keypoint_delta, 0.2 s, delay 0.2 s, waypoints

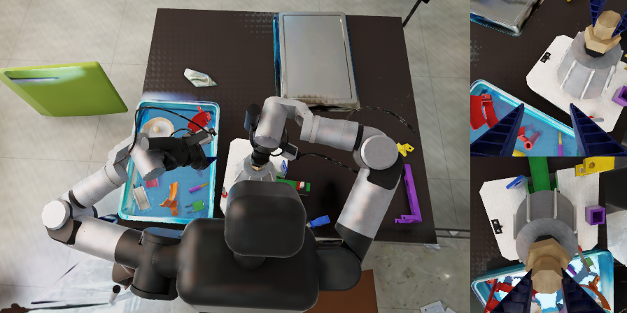R 69 1034 383, 0 100 0, -27 0 -96, 32. L -86 1021 411, 62 70 36, 42 9 -90, 57. Camera 1341, -1 94 35, 100 1 0

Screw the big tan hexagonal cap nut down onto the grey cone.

R500501499506500460499501541 L500500500502500496498500504
